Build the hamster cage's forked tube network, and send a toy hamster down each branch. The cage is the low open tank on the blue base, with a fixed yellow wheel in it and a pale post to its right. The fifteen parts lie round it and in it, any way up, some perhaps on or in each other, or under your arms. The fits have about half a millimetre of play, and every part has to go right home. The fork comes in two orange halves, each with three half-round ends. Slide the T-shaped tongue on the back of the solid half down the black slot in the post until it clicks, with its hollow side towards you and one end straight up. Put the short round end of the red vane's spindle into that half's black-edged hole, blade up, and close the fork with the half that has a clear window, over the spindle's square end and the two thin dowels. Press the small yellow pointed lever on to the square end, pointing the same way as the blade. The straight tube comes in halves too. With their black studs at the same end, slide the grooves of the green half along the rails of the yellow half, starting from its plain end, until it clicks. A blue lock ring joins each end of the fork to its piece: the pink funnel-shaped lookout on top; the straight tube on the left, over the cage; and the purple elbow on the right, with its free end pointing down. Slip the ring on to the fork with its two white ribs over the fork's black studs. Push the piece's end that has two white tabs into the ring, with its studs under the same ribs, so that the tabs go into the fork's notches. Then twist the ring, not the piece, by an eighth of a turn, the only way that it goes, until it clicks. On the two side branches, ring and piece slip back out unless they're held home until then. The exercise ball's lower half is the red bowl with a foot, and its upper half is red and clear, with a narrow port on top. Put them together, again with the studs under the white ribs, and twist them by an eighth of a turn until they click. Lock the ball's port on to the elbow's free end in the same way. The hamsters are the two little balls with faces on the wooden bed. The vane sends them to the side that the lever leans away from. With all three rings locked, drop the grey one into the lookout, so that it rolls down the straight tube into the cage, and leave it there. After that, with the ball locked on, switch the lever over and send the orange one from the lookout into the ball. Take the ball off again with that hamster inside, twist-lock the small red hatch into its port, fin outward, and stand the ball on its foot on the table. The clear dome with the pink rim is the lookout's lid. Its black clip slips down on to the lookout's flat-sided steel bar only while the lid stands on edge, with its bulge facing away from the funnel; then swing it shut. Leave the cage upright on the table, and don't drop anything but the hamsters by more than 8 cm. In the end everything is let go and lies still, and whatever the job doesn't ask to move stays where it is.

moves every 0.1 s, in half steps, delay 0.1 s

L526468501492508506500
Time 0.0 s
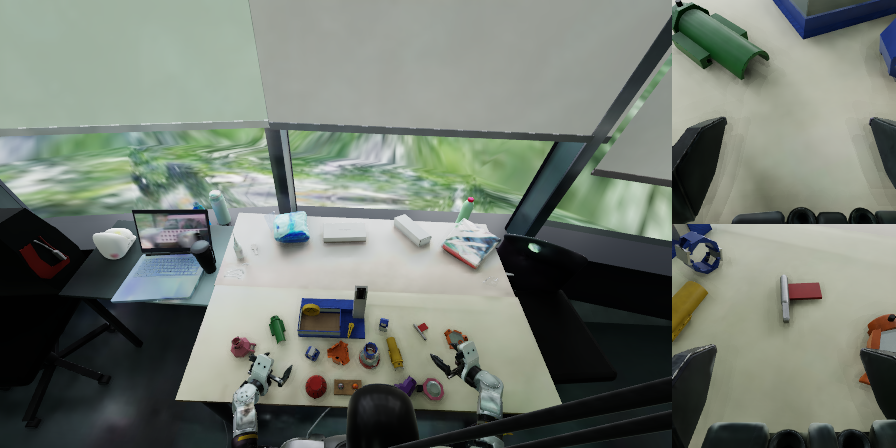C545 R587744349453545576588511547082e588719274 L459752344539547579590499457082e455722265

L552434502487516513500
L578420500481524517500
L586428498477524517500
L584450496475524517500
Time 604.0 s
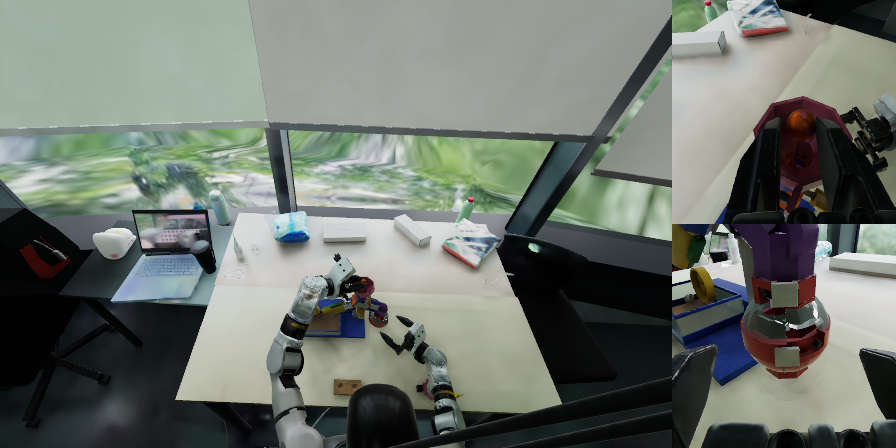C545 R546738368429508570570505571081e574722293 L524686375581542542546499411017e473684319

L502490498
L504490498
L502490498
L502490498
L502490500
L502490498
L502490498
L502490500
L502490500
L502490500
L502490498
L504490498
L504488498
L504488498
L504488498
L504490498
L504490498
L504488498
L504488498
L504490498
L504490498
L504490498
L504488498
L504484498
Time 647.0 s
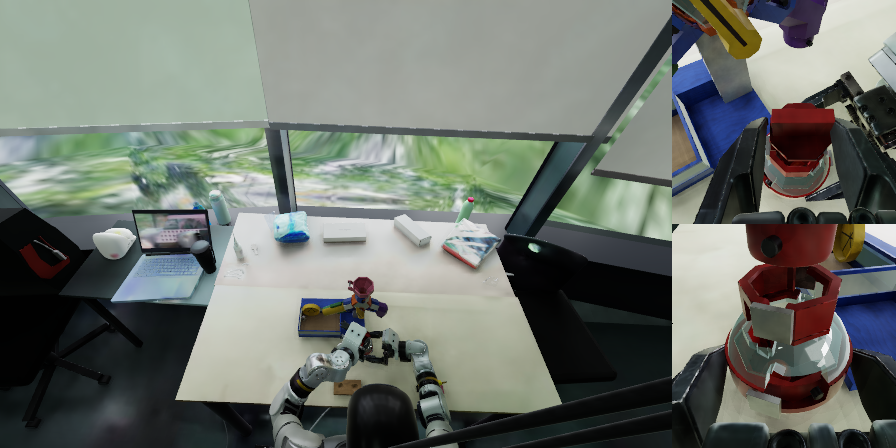C545 R524746352406526520520500598067e566719301 L525726354547551572584499446033e471720303

hold
hold
hold
hold
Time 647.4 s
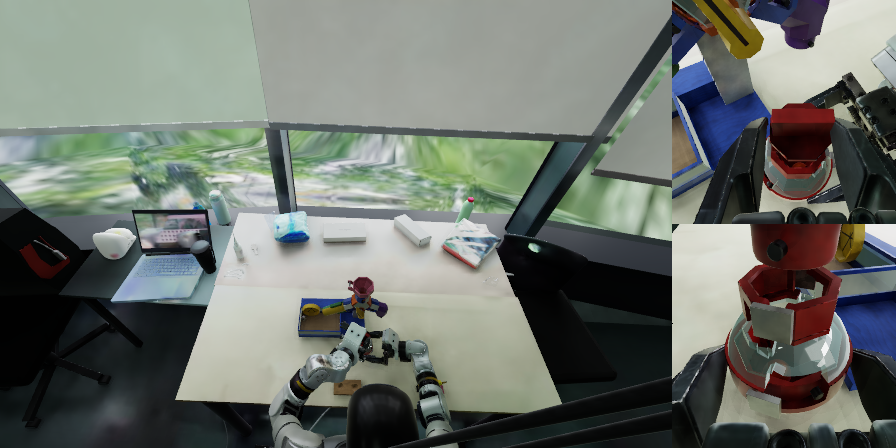C545 R524746352406526520520500598067e566719301 L525726354547551572584499446033e471721302

hold
L500502500
L500506500
L500508500
L498508500
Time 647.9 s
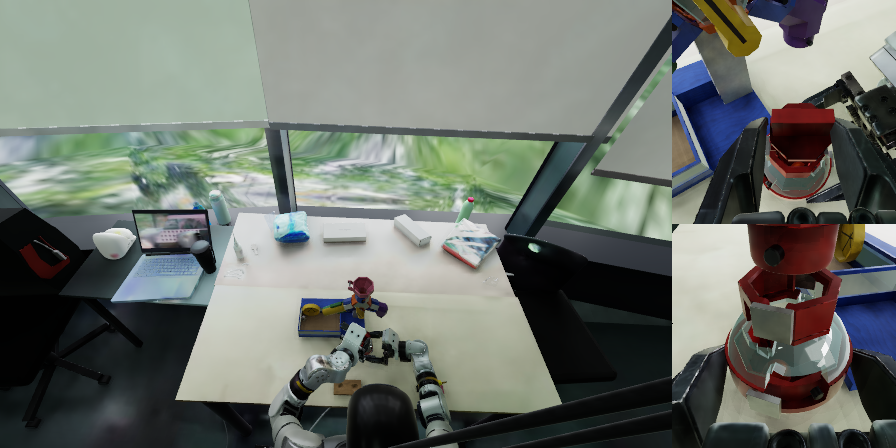C545 R524746352406526520520500598067e566719301 L525727354547550572584499446033e471721302

L500508500
L500508500
L500510500
L500512500
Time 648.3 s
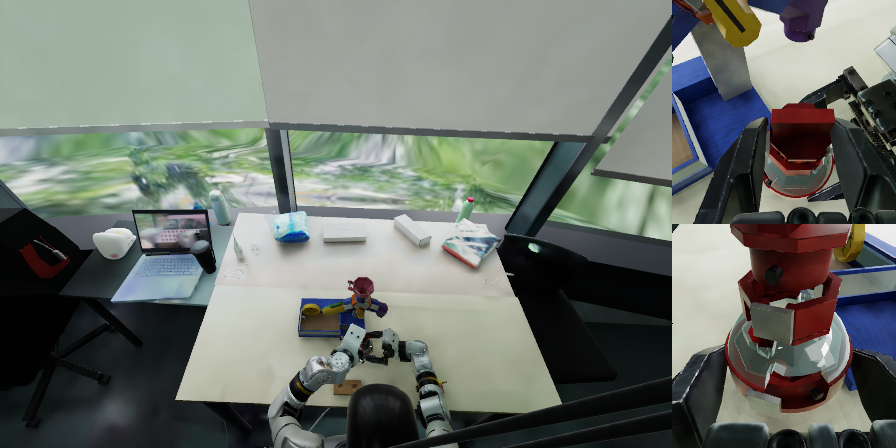C545 R524746352406526520520500598067e566719301 L525729354547551572584499446033e470721301

L500514502
L500514502
L500512500
L500508500
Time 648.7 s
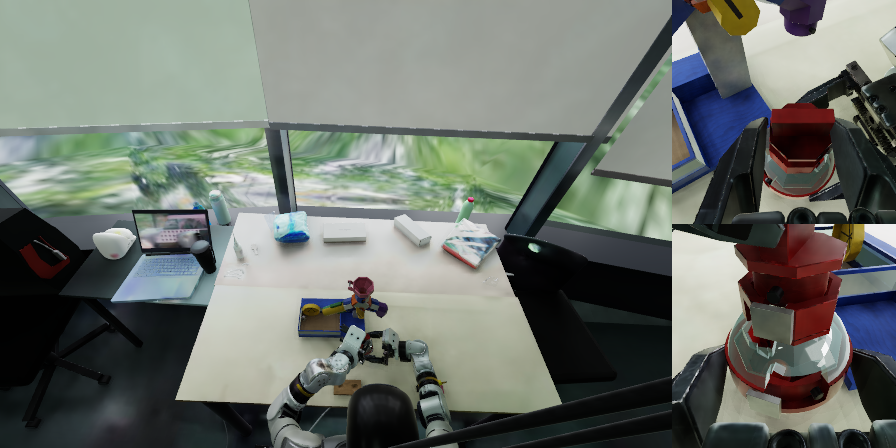C545 R524746352406526520520500598067e566719301 L525730354547550573584499446033e470722300

L500504500
hold
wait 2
L500510500
L500514498
